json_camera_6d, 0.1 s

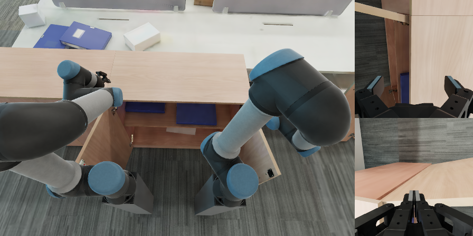R 511 -17 1082, -1 16 99, -3 99 -16, 1. L -356 -142 1020, 19 14 97, 0 -99 14, 85. Camera 1402, 2 -48 -88
{"right": {"position": [0.511, -0.017, 1.082], "rotation": [1.000, 0.030, 0.009, -0.028, 0.987, -0.158], "gripper": 0.001}, "left": {"position": [-0.356, -0.142, 1.020], "rotation": [-0.981, 0.027, 0.193, 0.001, -0.990, 0.143], "gripper": 0.085}}

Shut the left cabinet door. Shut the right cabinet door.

{"right": {"position": [0.511, -0.017, 1.082], "rotation": [1.000, 0.030, 0.008, -0.028, 0.987, -0.158], "gripper": 0.000}, "left": {"position": [-0.433, -0.093, 1.072], "rotation": [-0.996, 0.002, 0.089, 0.010, -0.990, 0.138], "gripper": 0.085}}
